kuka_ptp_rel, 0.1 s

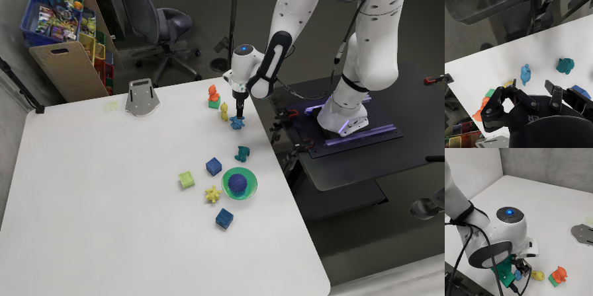R joints -17 21 -7 -148 8 167 -11, 389 -181 134, -2 1 -100, 32 95 0, 78. Camera 679 550 1040, -15 -52 -84, -96 27 0

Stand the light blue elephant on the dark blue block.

PTP_REL {A1 -0.29, A2 -0.19, A3 -0.01, A4 -0.22, A5 0.37, A6 0.00, A7 -0.05}
GRIP(78.4)
